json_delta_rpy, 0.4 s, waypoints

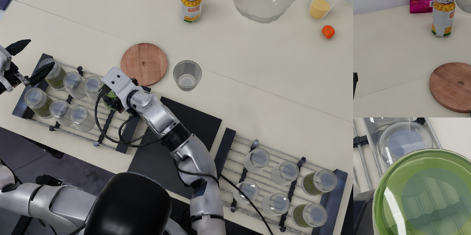R 306 224 135, 22 78 -59, 96 -28 0, 58. L 283 381 262, 92 -36 -17, -36 -93 0, 82. Camera 41 -69 1020, 27 11 -95, 38 -93 0

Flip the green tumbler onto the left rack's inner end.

{"right": {"position": {"x": 2.8, "y": 0.2, "z": -54.4}, "rotation": {"roll": -0.3, "pitch": -0.3, "yaw": 0.1}, "grip": 0.21}, "left": {"rotation": {"roll": -0.1, "pitch": 0.0, "yaw": 0.0}, "grip": 1.00}}
